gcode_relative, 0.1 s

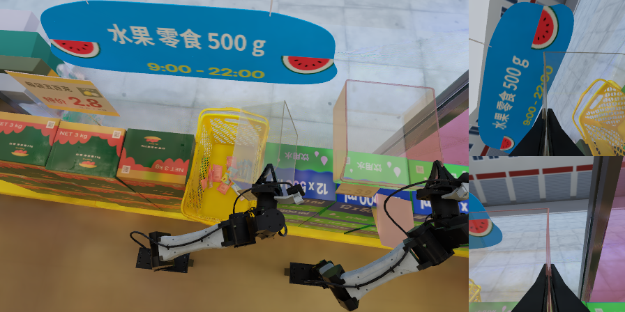R 298 -495 654, 100 0 -3, 0 -100 -6, 3. L 278 -65 573, 100 -4 -5, -6 -37 -93, 3. Camera 0 4 1408, 35 4 -94, 9 -100 -1

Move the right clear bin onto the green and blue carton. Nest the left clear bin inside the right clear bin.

T1 G91 G1 X0.0 Y0.0 Z0.0 A0.0 B0.0 C0.0 S0.0
T2 G91 G1 X1.8 Y-3.4 Z-5.4 A-7.0 B0.0 C0.1 S0.0
